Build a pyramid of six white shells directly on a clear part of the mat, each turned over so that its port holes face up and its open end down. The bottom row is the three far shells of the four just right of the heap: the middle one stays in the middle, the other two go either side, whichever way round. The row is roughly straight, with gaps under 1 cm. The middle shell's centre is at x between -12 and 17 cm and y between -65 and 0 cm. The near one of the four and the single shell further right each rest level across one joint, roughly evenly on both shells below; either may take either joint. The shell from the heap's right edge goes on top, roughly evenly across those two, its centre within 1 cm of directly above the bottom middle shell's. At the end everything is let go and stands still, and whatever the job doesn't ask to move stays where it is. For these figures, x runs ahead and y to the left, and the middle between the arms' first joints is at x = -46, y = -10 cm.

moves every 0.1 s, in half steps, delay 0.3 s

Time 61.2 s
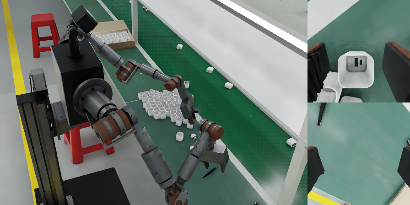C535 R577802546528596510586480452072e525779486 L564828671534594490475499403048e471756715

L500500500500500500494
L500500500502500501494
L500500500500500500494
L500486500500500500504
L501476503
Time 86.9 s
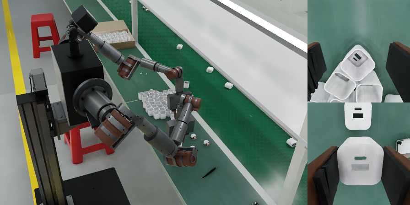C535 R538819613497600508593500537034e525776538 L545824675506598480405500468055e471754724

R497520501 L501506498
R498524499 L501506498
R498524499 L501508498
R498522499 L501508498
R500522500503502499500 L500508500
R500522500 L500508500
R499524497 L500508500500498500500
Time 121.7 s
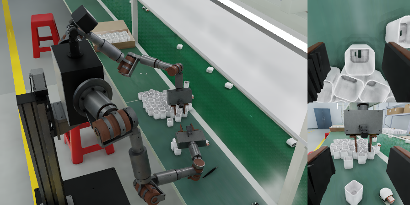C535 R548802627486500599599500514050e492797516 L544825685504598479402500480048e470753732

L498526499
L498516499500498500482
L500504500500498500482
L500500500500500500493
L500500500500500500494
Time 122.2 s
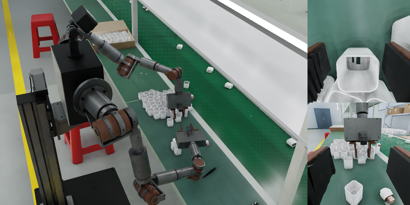C535 R548802627486500599599500514050e492797516 L543831685504598479402500479042e469755730

L500500500500500500494
L500488500500500500504
L500476500
L500474500
R500500500500498500500 L501474498
R498500499 L501474496497498501500
L502476494
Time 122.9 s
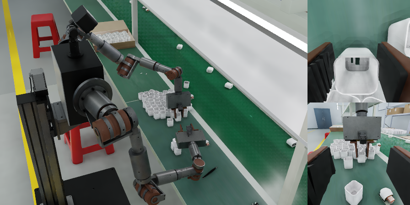C535 R548802627486500599599500514050e492797516 L543829684504598479402500479036e469755730

L502482486494494504500
R500500500500498500500 L501486477489490506500
L503488482490492504500
L503488477488490508500
R500500500500498500500 L502488475486488509500
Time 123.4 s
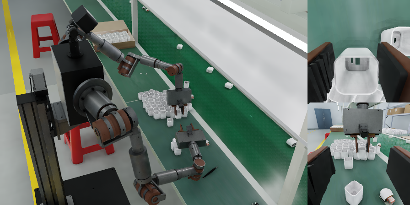C535 R548802628485500599599500515050e493797516 L543823682503597476403497476036e470753731

L503488475486488507500
R500500500500498500500 L503490477486486509500
L502490473483486510500
R500498500500498500500 L502490475484488509500
L502488475486488507500
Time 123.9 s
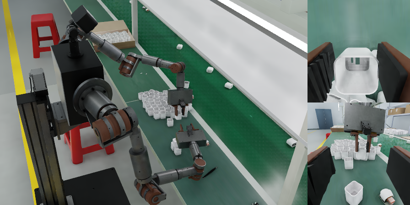C535 R548801627484500599599501516050e493797517 L543820676499593464407486466036e471752728

R500500500500498500500 L503488475486486509500
L503490477486488509500
R501500498500498500500 L501490477484488509500
L502488473483486510500
R500500500500496500500 L503490475486488509500
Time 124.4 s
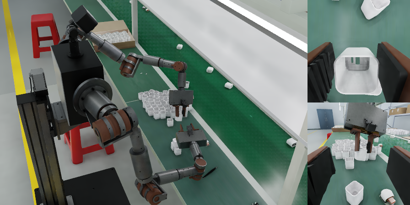C535 R548801627483500599599501517050e494796517 L544818670497587451413474459036e472751726

L503490475486488507500
L502488473483486510500
L501490477486488509500
L503490477486488509500
R500500500500496500500 L503490475484486509500
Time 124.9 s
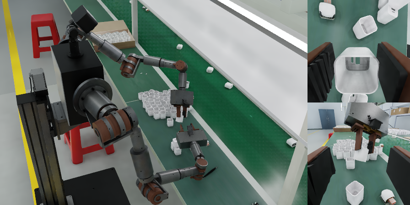C535 R548801627481500598598501519050e496796517 L545814662496578437422459453036e472751724

L503490477486488509500
L501490477486488509500
L502490475484486509500
L501492477486488509500
R500500500500498500500 L501492477486488509500e493510506
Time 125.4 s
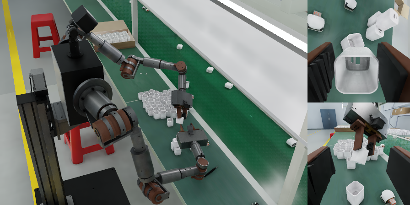C535 R548801627480500598598501520050e497796517 L545812656498568427432445451036e471754722

L502488475484486509500e490512509
R500500500500498500500 L499490476486488509500
L500492483486488509500
L503488482486488509500
R500500500500498500500 L502490486486488509500
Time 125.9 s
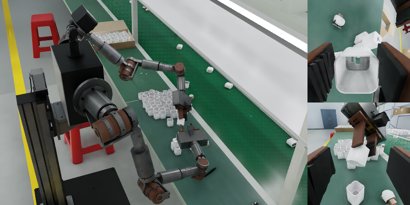C535 R548801627479500598598501521050e497796517 L546808649502557418442433453036e469757722

L499494491491494505500
R500500500501498498500 L499496491488490508500
L501492487480482511500
L500496494489490506500
R500500500500498500500 L500498496489490506500e488514508
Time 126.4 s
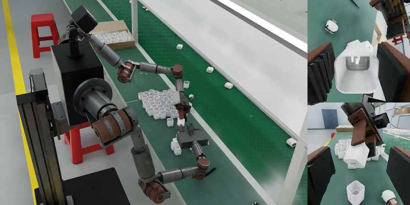C535 R548801627478500598598501522050e498795517 L546806646507547412453424455036e466761722

L501492492483486510500
R500500500500498500500 L499494493486490509500
L501496492486490507500
L501496492486488507500
R500500500500496500500 L500496494486488509500
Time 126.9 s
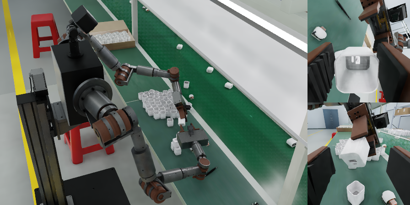C535 R548801627477500597597500523050e499795518 L547804642515534407466413463036e460768723

L500498496491492507500
L500496496488488508500
L500496494480484511500
L499500497486490507500e483514506
L499500497489490506500e482514508
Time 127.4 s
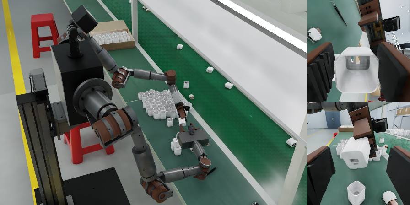C535 R548801627475500597597500525050e500795518 L547803642522525406475408469036e456773722

R500500500500496500500 L500498496486488509500
L499500497486490509500
L500498496486488507500
L500496496486486509500
L498498495486488509500
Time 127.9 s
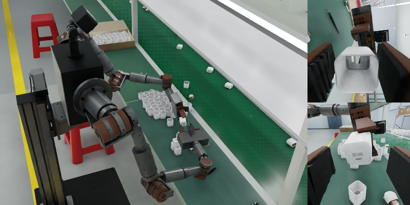C535 R548801627474500597597500526050e501794518 L548802640533513406487403482036e449779721

L500498496486490507500
R498500499500498500500 L500498496488492508500e484512502
L500498496488490508500e483510504
L497500497492494503500
L499500497497498503500
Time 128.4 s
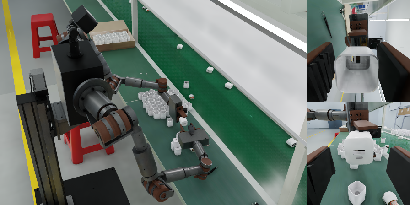C535 R548801627474500596596500526050e501794518 L548801639543504410496400494036e442784718

L501498496497498503500
hold
hold
hold
hold
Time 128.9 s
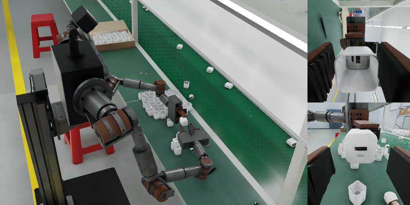C535 R548801627473500596596500527050e501794518 L548800638546500411500400500036e440786718

R500502506
R498504514
R497504518
R495502517501498498500
R494500521
R495500524 Le500498515
R497500514500500500479 Le500498515
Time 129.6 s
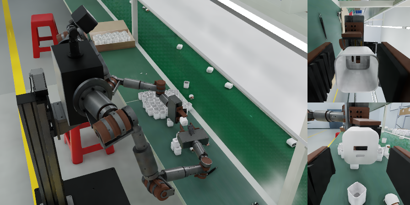C535 R548802630473500596596500527050e502794520 L548800638547500411500400500036e440786718

R499498504500500500479
R500500500500500500494
R500500500500500500495
R500500500500500500495
R500500500499500502495
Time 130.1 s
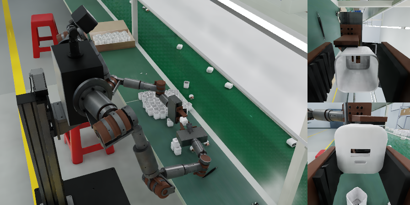C535 R547802633472500596596499528034e502793523 L548800638547499412500400501036e440786718

R500500500499500502505 L499500502500500500514
L499500502500498500513
R503500488 L496502511
R505500476 L494502521
R503504475498500499500 L494506519504502500500
R502506475494500498500 L495508513507502499500
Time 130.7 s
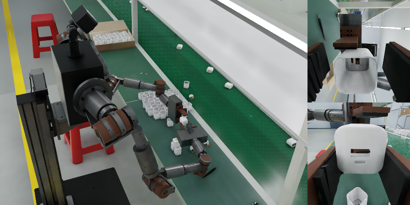C535 R547802633472500596596500528034e502793523 L549799638547499412500400501049e440786719

R499508476488500497500 L495512507512502498500
R496512477484500496500 L495516502516506498500
R494512476480498492500 L496516500521508496500e517484533
R493512475476498490500 L496516499526508493500
R493512474474498490500 L494518498529510492500
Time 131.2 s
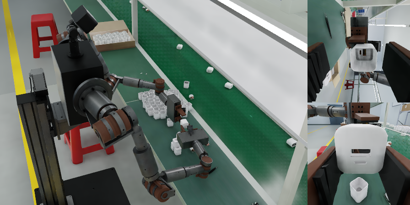C535 R547803628472504596596499528034e502794517 L547802642546503411499400496049e439786723

R493512475471498491500 L496516500531510493500
R494514476470498490500 L496514499531510493500
R494512476470498490500 L494514498531510493500
R494512476470498490500 L494516498531512493500
R497510475472498489500 L496516499531512493500
